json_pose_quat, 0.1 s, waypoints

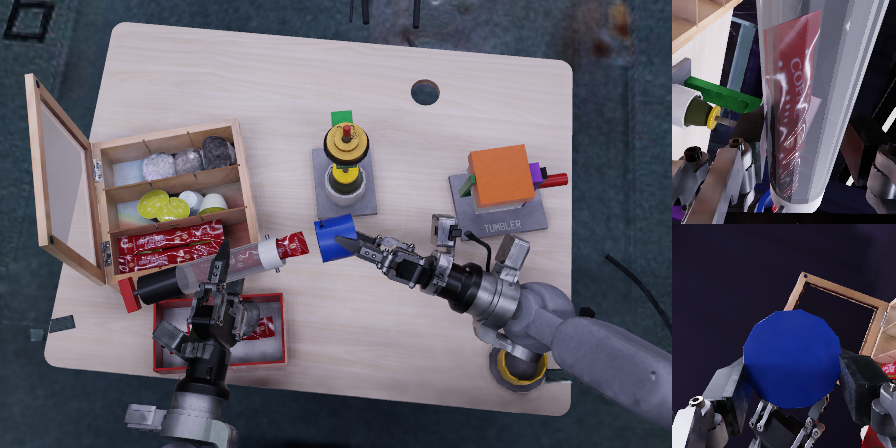R 435 13 217, 22 94 26, 47 13 -87, 54. L 407 155 192, 100 -6 -8, 9 29 95, 40. Camera 169 -5 1165, 29 3 -96, 9 -100 0
{"right": {"position": [0.435, 0.013, 0.217], "rotation": [0.749, -0.604, -0.063, -0.264], "gripper": 0.054}, "left": {"position": [0.407, 0.155, 0.192], "rotation": [0.557, 0.453, 0.578, 0.387], "gripper": 0.040}}

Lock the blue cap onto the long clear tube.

{"right": {"position": [0.432, 0.034, 0.213], "rotation": [0.751, -0.604, -0.058, -0.261], "gripper": 0.012}, "left": {"gripper": 0.000}}
